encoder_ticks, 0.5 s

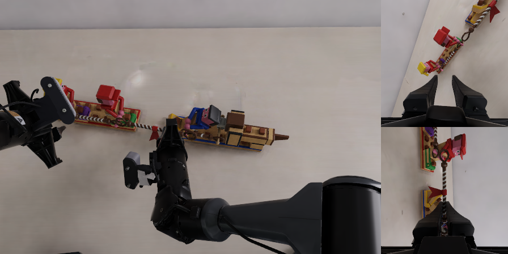R joints 68 115 -63 -85 58 47, 283 49 130, 90 10 -43, 44 -7 90, 7. L joints -5 68 -41 -5 36 65, 288 276 187, 57 -6 -82, -76 -42 -49, 33. Camera -4 8 698, 47 -1 -88, -2 -100 0
2816,3355,1326,1081,2707,2579,7,1995,2823,1576,1997,2456,2791,33

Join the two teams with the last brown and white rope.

2837,3396,1311,1067,2694,2598,0,1995,2823,1576,1997,2456,2791,34
